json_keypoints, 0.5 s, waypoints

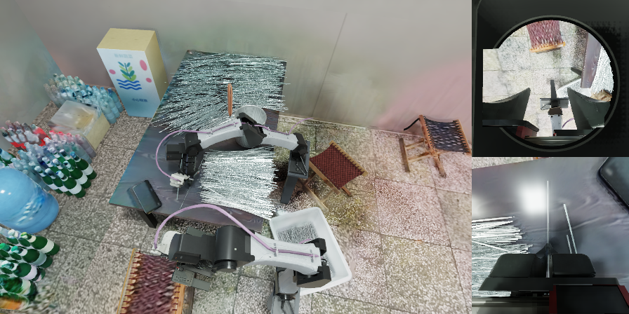R 480 -38 511, 4 52 -85, 100 -9 -1, 1. L 281 348 805, 49 -2 -87, -1 -100 2, 87. Camera 148 500 1594, 12 -56 -82, -98 -21 0
{"right": {"points": [475.2, -100.9, 612.8, 469.4, -37.1, 510.8, 490.1, -39.0, 510.5]}, "left": {"points": [222.4, 350.7, 910.1, 280.3, 294.6, 806.4, 281.3, 401.4, 804.2]}}

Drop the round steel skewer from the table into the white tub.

{"right": {"points": [457.5, -107.3, 662.4, 452.3, -44.4, 559.8, 472.2, -46.4, 559.6]}, "left": {"points": [222.4, 350.6, 910.3, 280.4, 294.5, 806.7, 281.4, 401.4, 804.5]}}
